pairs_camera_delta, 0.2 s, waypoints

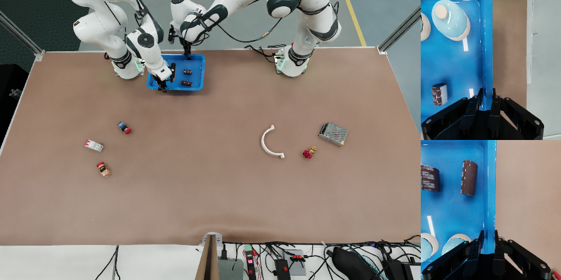R -268 -303 1146, 1 33 94, -1 94 -33, 28. L -132 -524 1219, 4 34 94, 5 -94 34, 25. Camera 1051, -2 -35 -94

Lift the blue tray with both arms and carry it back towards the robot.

R: position x=-2 y=-1 z=+26 rotation rx=-1.0 ry=+0.9 rz=+1.3 grip=-28 | L: position x=-3 y=+0 z=+32 rotation rx=-0.7 ry=-1.5 rz=+0.0 grip=-25
